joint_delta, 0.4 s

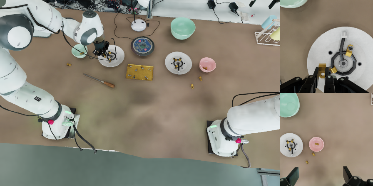R joints 5 -3 -7 -90 0 85 1, 521 -539 510, -2 0 -100, -3 -100 0, 88. L joints -18 11 -8 -138 4 149 -82, 455 305 105, 3 -1 -100, 80 -60 3, 15. Camera -230 -12 1044, 40 3 -92, 9 -100 1

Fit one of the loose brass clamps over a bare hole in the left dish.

L461573501594505462380485
